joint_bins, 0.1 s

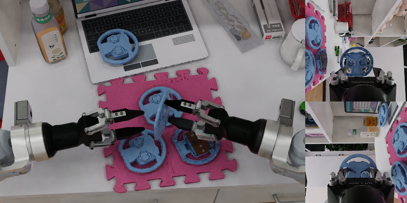R joints -24 41 -51 83 137 -22 -29, 528 -32 163, 45 89 -4, -3 -3 -100, 63. L joints -7 -52 101 -62 -141 34 68, 507 28 171, 10 -100 0, 0 0 100, 70. Camera 86 59 1007, 48 -6 -87, -13 -99 0

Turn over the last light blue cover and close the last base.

130 123 128 140 140 135 149 132 127 135 129 123 127 123 126 172
